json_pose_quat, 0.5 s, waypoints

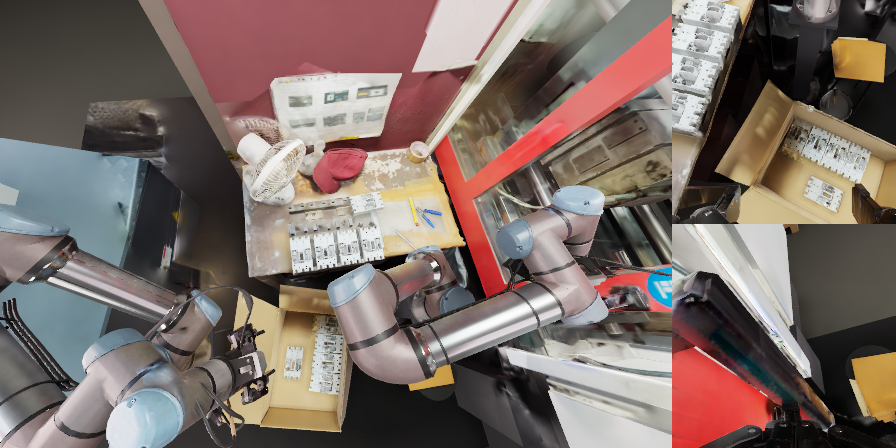R -1 -649 352, -61 -30 -73, 3 92 -40, 0. L -8 131 292, 6 -35 -93, -98 -18 0, 88. Camera 76 -3 974, 31 -14 -94, -17 -98 8
{"right": {"position": [-0.001, -0.649, 0.352], "rotation": [0.313, -0.080, -0.927, 0.189], "gripper": 0.000}, "left": {"position": [-0.008, 0.131, 0.292], "rotation": [0.117, 0.755, -0.629, 0.140], "gripper": 0.088}}

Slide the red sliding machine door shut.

{"right": {"position": [-0.043, -0.647, 0.351], "rotation": [0.318, -0.115, -0.923, 0.186]}}
